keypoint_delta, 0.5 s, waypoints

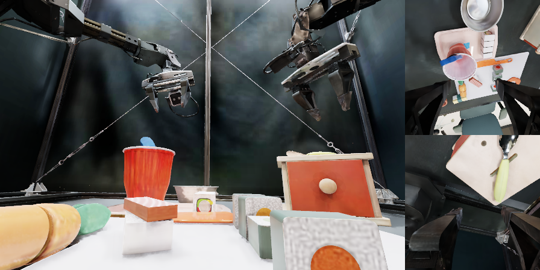R 272 -155 348, 19 98 8, -36 0 93, 50. L -91 -194 423, 17 94 -29, 98 -20 -8, 61. Camera 57, -1 -27 96, 100 -2 0

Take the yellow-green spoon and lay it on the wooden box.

done
